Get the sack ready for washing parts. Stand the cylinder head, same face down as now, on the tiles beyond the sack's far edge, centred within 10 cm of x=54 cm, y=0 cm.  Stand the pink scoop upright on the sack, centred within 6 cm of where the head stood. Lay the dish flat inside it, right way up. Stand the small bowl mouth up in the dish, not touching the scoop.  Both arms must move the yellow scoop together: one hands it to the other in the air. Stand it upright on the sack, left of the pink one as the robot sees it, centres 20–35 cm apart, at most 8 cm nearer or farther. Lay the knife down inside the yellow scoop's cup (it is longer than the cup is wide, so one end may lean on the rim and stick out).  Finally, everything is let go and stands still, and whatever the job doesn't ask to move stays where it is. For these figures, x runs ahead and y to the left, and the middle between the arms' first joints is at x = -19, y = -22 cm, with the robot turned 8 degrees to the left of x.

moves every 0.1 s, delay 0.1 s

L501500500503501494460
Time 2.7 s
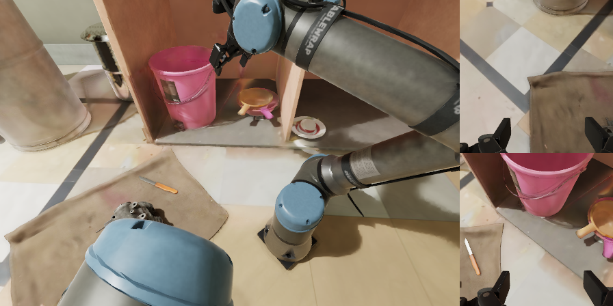C546 R491573407472588539582500557087 L341573295471588537580501560088

L501500500506503488460
L500499500505502490460
L499499501502501496464
L500500501500500500480
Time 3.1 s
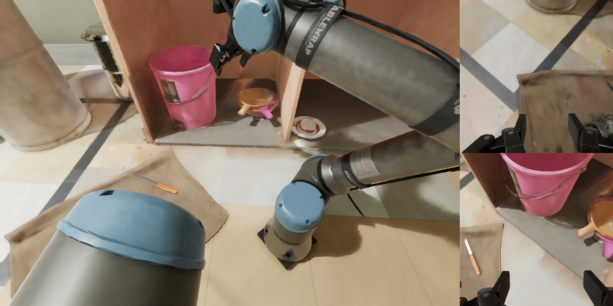C546 R491573407472588539582500557087 L341573295481589542581489558050

L499500500500500500489
hold
hold
L499507500500501498500
L496527502500504491500
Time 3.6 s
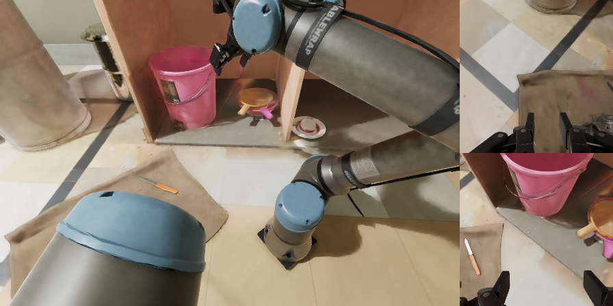C546 R491573407472588539582500557087 L341573295481589542581489558034

L496556505501508482500
L500583508503511474500
L511601509506512467500
L525609509509513462500
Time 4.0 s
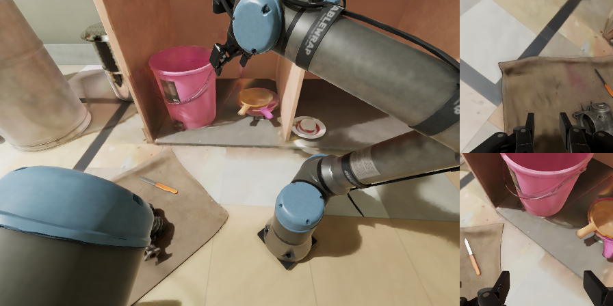C546 R491573407472588539582500557087 L341595297507589545581469549034

L540605509512513458500
L555595510516511457500
L566578511518507457500
L571559512520503459500
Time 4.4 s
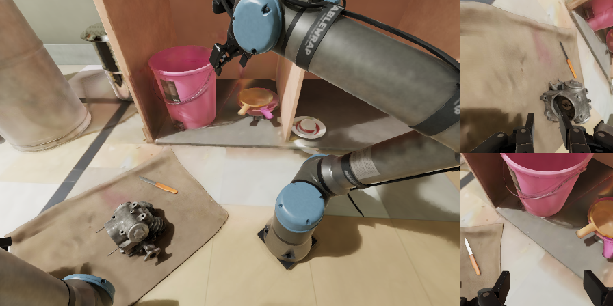C546 R491573407472588539582500557087 L356632301557563553558424529034

L568539512519499462500
L561523511518496466500
L550510510514495472500
L537503508511495479500
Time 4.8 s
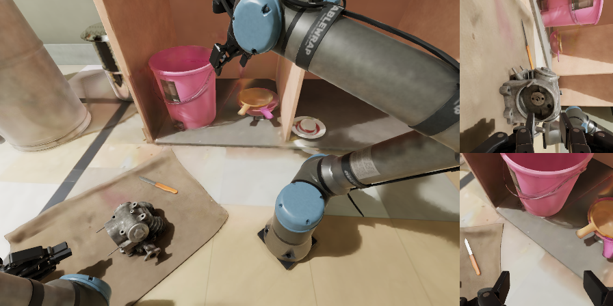C546 R491573407472588539582500557087 L380646305575517563516402508034

L522499505506497487500
L509499502503498494500
L502499501
hold
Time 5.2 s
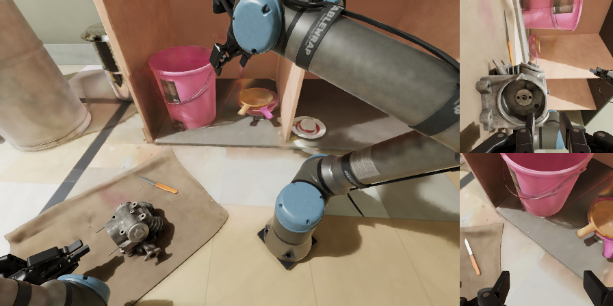C546 R491573407472588539582500557087 L388647307574500567500400500034

hold
hold
L510500510
L530501528500502500500
L539501534
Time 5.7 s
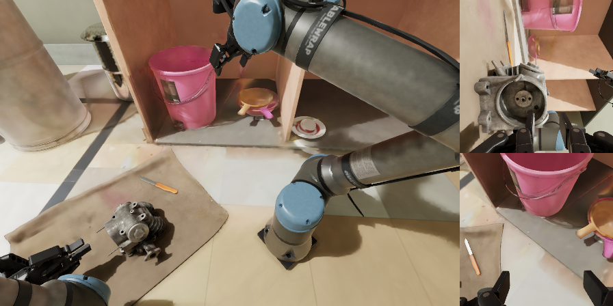C546 R491573407472588539582500557087 L389647307574500567500400500034

L526501522
L507500506
hold
hold
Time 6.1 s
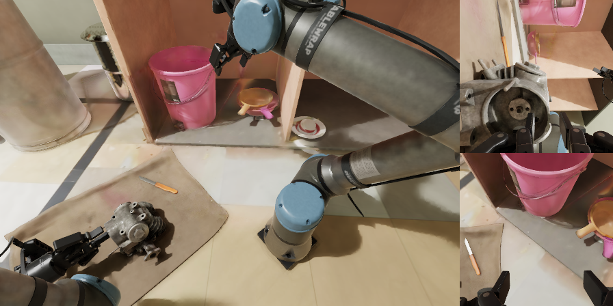C546 R491573407472588539582500557087 L398647316575500566500400500034

hold
L506500506
L517500516
L522501520
L515501512
L505500504
